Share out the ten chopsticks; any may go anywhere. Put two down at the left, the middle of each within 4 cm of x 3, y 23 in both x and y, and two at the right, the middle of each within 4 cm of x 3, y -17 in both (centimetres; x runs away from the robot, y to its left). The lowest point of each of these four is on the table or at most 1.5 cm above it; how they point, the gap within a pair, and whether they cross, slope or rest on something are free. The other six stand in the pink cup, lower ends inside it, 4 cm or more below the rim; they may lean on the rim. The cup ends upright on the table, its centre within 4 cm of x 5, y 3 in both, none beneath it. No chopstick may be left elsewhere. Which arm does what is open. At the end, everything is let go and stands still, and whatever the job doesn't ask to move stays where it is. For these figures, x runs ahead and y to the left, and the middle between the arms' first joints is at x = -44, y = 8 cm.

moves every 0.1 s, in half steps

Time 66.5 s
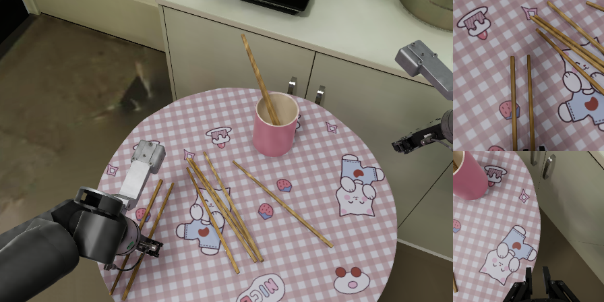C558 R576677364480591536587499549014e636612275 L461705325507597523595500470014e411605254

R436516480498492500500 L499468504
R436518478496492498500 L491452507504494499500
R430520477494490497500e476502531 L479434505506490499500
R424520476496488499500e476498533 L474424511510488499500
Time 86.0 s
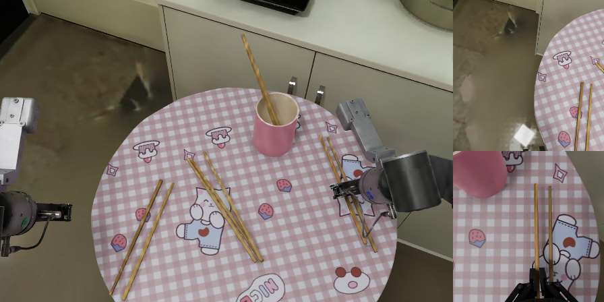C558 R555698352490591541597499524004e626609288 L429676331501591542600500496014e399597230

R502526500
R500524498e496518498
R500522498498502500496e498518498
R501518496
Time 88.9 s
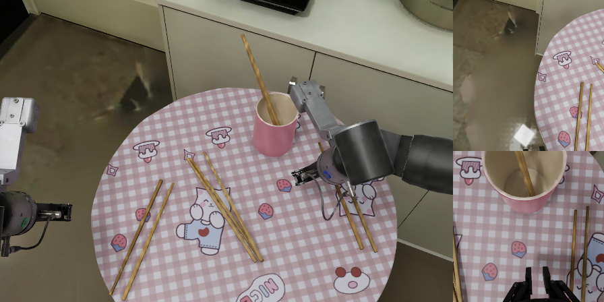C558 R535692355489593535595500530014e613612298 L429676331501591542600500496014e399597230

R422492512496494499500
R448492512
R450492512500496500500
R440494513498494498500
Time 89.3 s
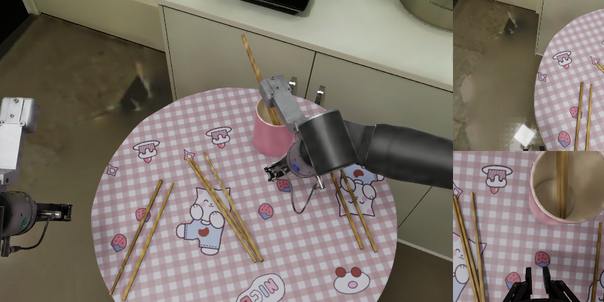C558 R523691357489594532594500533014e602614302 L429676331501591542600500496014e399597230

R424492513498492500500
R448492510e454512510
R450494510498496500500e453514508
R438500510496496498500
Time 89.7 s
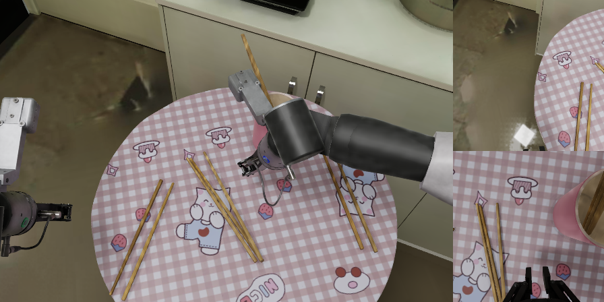C558 R512691359488594531593500537014e591615305 L429676331501591542600500496014e399597230

R424496511496494499500
R449494508
R461506507498498500500
R463520507498496498500
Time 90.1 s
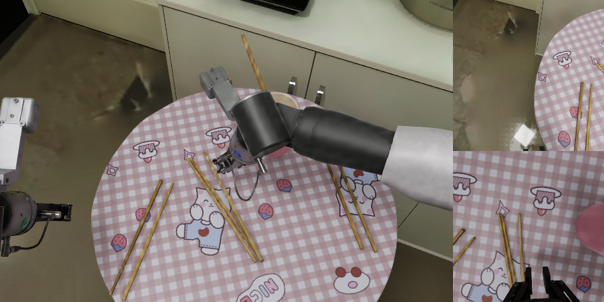C558 R501692361488595528592500540014e580616307 L429676331501591542600500496014e399597230

R463522505498494498500
R474518501e467518494
R486518500e479520493
R490522497496498501500
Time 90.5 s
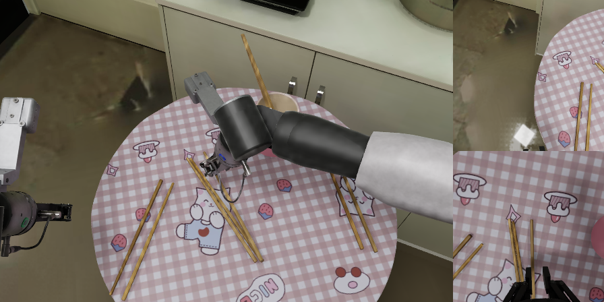C558 R496696361488595527591500542014e574618306 L429676331501591542600500496014e399597230

R496520499
R498516502
R498512500
R498512500
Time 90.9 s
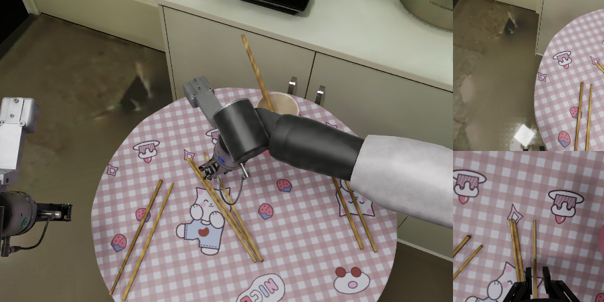C558 R496699361487596526590500543014e572620306 L429676331501591542600500496014e399597230

R500512500
R500514498498498498500
R500508500
hold
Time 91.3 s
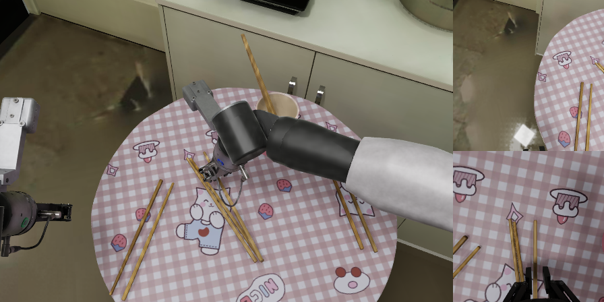C558 R496701361488596525590500543014e571620305 L429676331501591542600500496014e399597230

hold
hold
R500506500
R500512500
R500512500
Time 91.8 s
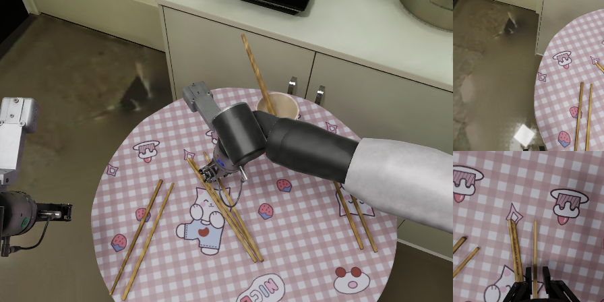C558 R496702362488596525590500543014e571620305 L429676331501591542600500496014e399597230

R500512500
R500514500
R500516498
R500514498
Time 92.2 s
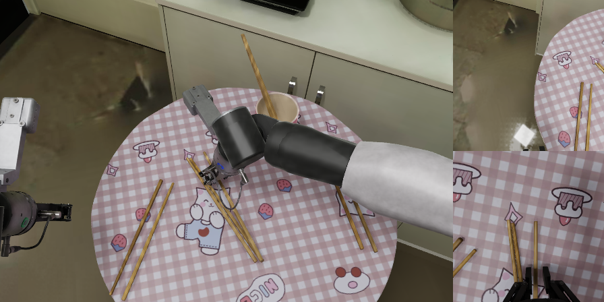C558 R496705362488596525590500543014e570621305 L429676331501591542600500496014e399597230

R500508500
hold
hold
hold
hold
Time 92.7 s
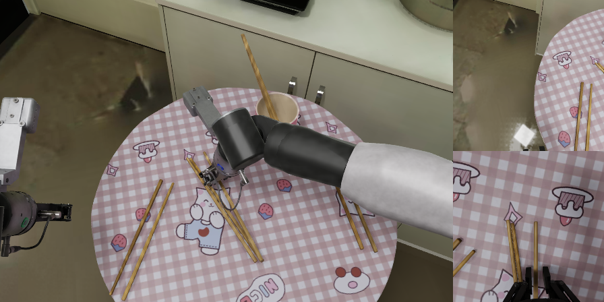C558 R496705362488596525590500543014e570622305 L429676331501591542600500496014e399597230

R500502500502502500485
R500502498502502500485
R501502496500500500494
hold
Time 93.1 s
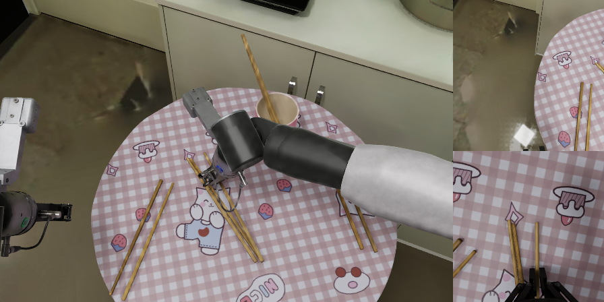C558 R495706361488596526590500543005e570622305 L429676331501591542600500496014e399597230

R502484500502500502500
R500466502506498503500
R493432507515496506496
R489408507521496511496
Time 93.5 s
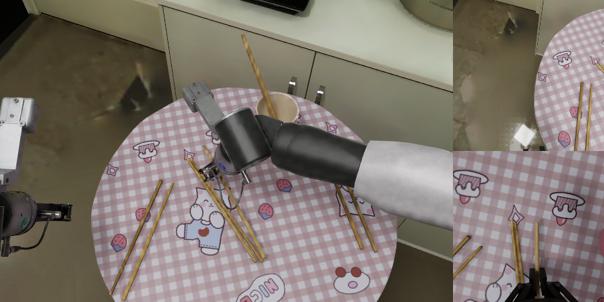C558 R495697362485594532590499545005e575620306 L429676331501591542600500496014e399597230

R491392509523494513496
R494388513525494513496
R497384522528494516496e553488499
R497386524530492516496e551494494
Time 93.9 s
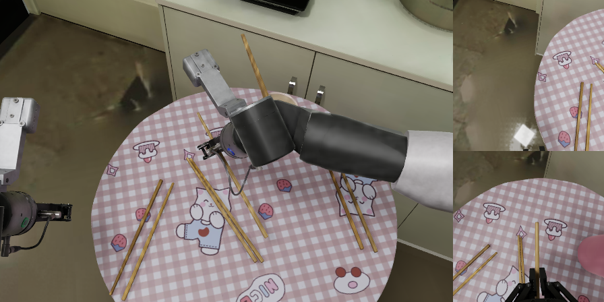C558 R494675365475584548587499549005e586616306 L429676331501591542600500496014e399597230

R499408520524494515496
R502424518520494515496
R502454512513498508496
R501482504
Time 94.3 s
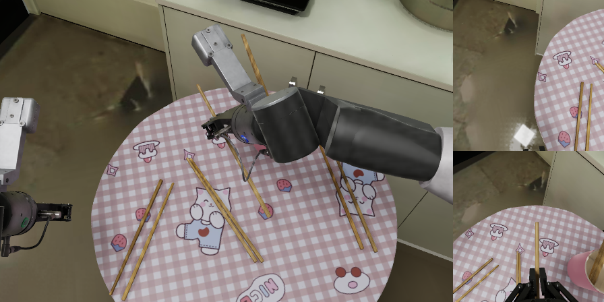C558 R495663368468576556586499551005e592614306 L429676331501591542600500496014e399597230

R498494500
R496496499
R496496499
R498496500
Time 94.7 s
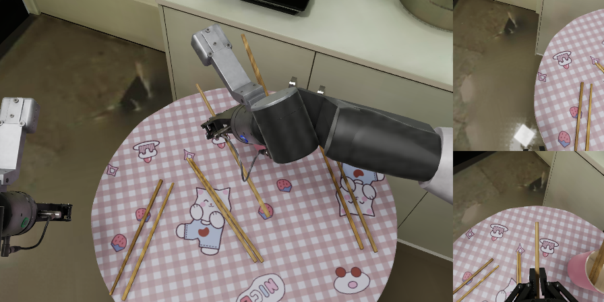C558 R494663368467576556586499551005e592614306 L429676331501591542600500496014e399597230

hold
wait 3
R501482506505498505496
R502462512511496507496
R511434528520494515496
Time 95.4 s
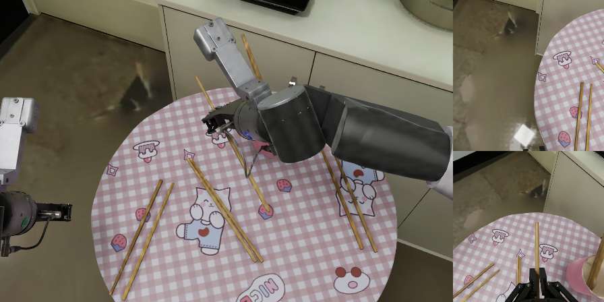C558 R494657370463571560585500553005e595613305 L429676331501591542600500496014e399597230

R513412538530492520496
R522410547532492520496
R524416549532492520496
R532426563531492522496e547510476
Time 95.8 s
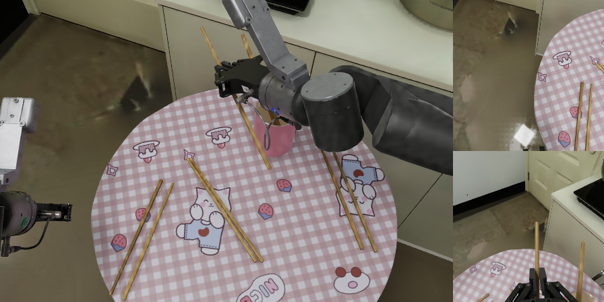C558 R497638379449548571581499559005e605612302 L429676331501591542600500496014e399597230

R536434567529492522496e541514475
R544460568524496519496
R540474564522496517496
R535484557518496514496
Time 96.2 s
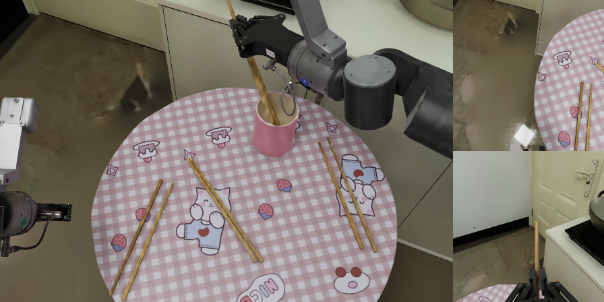C558 R503628392439525575578499563005e611614298 L429676331501591542600500496014e399597230

R544502550520494517496
R553514545526494521496
R556552519516498514496
R542576489509498509496
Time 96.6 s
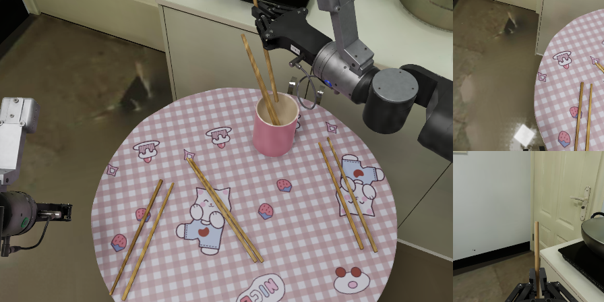C558 R511628398434506575575499566005e614617295 L429676331501591542600500496014e399597230

R532580474507496507496e516546468
R524562483504498502496e511536477
R522556485501500504496
R518550484
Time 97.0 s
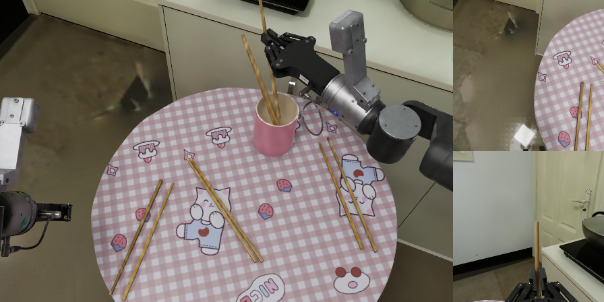C558 R515638394433498574574499567005e617624291 L429676331501591542600500496014e399597230

R516558484500500500496
R514546488
R511538491500498500496
R509532493
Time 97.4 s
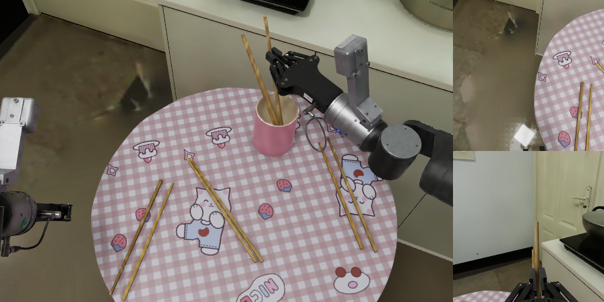C558 R518647392432497574574499568004e617627288 L429676331501591542600500496014e399597230

R507530493
R503524492500500500496
R503520494
R503520494
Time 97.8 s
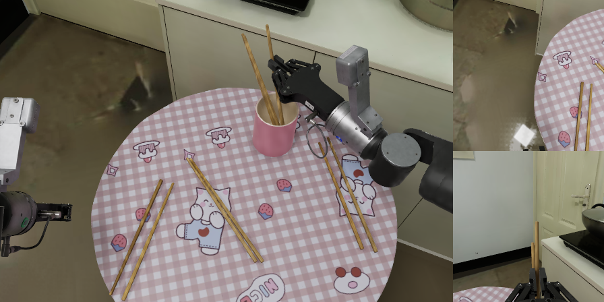C558 R519651391432496574574499568004e617628288 L429676331501591542600500496014e399597230

R503520494
R503520494500498500496
R502516496
R500512498
